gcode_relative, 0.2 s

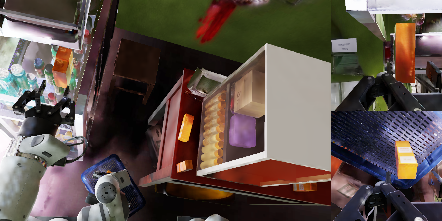R 245 116 443, 24 -9 -97, 35 94 0, 58. L 408 316 1058, 96 -13 -27, 13 99 0, 53. Camera 129 216 1751, 33 -26 -91, 1 -96 27

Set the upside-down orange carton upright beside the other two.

T1 G91 G1 X-0.1 Y0.3 Z-0.2 A0.0 B0.0 C0.0 S56.6
T2 G91 G1 X0.0 Y0.0 Z0.0 A0.0 B0.0 C0.0 S53.0
